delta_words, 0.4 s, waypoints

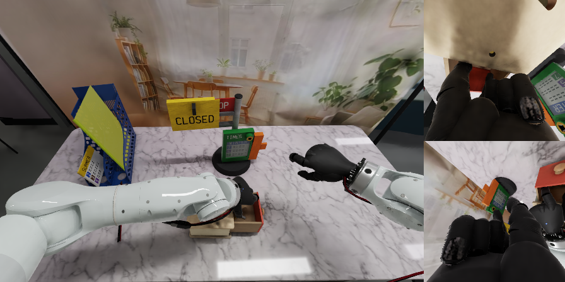R 264 469 333, -56 80 18, 35 43 -83, 30, tips 16 -117 199, 18 -159 197, -3 -121 122, 12 -123 89, 27 -118 103. L 98 624 269, 16 96 -24, 48 14 87, 48, tips -24 105 221, -26 162 203, -22 118 121, -8 119 114, 8 117 107. Camera 704, 0 73 68, 100 0 0

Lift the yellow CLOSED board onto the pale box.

R left 7 up 2 away 2 tipaway 1 ccw 1 tipright 2 open 4t501499500i500501500 L up 13 tipaway 0 open 4t500500500m500500500
